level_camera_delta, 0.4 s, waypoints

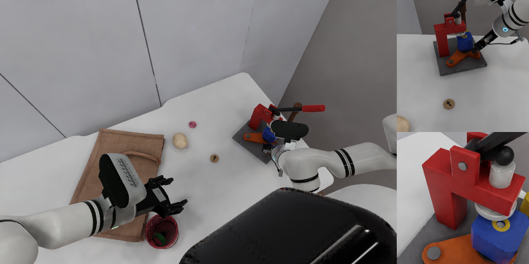R 265 724 365, 12 79 60, 98 0 -20, 14. L -59 544 151, 58 71 40, 56 0 -83, 58. Camera 776, 0 86 51, 100 0 0

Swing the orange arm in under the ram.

R511500515508480499492 L500500500500500500501
